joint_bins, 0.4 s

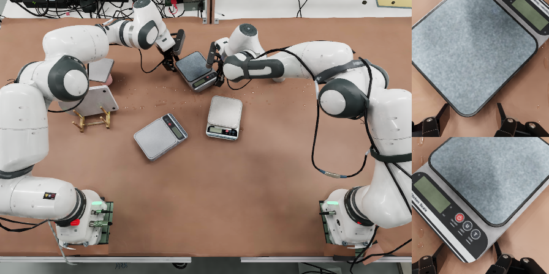R joints 23 58 18 -76 -4 144 -44, 612 -21 8, 5 30 -95, 98 -19 -1, 65. L joints -6 59 -26 -71 9 129 76, 683 181 22, -7 -26 -96, -98 20 2, 65. Camera -90 33 1036, 36 0 -93, 0 -100 0

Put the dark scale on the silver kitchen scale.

127 128 129 127 126 128 129 195 128 129 128 130 128 126 128 195
